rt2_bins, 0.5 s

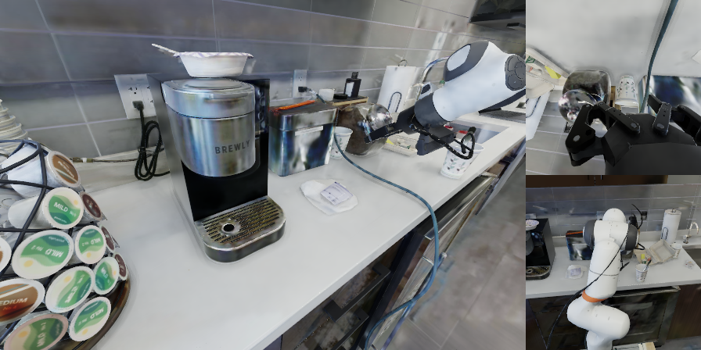R 701 -98 124, 76 -11 -64, 9 99 -6, 88. Camera 328 606 370, 73 -47 -50, -54 -84 1

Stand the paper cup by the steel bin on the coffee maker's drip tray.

0 140 132 122 128 126 136 0
